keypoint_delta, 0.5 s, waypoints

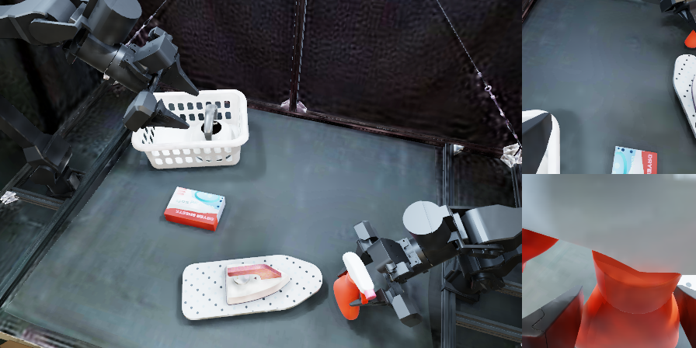R 159 662 269, -81 55 -23, -26 2 97, 49. L -134 450 523, 75 66 -6, -8 0 -100, 86. Camera 745, 0 78 63, 100 0 0

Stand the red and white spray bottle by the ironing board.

R500509499489503543511501462 L500500500501499500501499500
